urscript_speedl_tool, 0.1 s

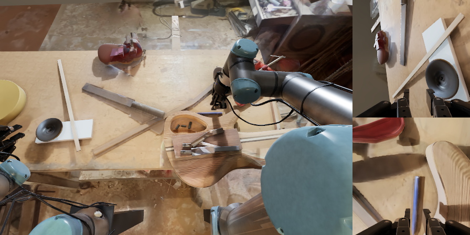R 179 687 403, -12 99 -7, 9 -6 -99, 22. L -555 591 235, 17 57 80, -12 82 -56, 30. Camera 757, 1 90 45, 100 -1 0

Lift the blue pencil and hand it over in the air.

speedl(in_tool([-0.004, 0.001, -0.001, 0.00, 0.00, 0.00]), a=5) # right
rq_move(192) # right
speedl(in_tool([0.000, 0.000, 0.000, 0.00, 0.00, 0.00]), a=5) # left
rq_move(168) # left
